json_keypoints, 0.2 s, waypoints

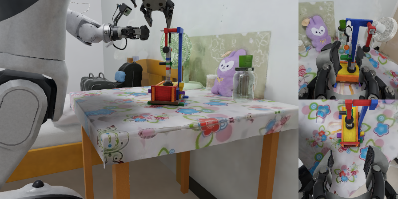R 356 -80 297, 47 55 -69, 77 -64 1, 59. L 388 115 284, 79 -61 1, -61 -79 6, 27. Camera -22 -813 207, 41 89 -20, 91 -42 0
{"right": {"points": [299.4, -146.1, 379.6, 325.7, -54.9, 296.3, 386.1, -105.5, 297.2]}, "left": {"points": [293.5, 187.8, 282.6, 374.1, 96.0, 285.6, 402.8, 133.1, 282.7]}}

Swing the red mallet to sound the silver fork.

{"done": true}
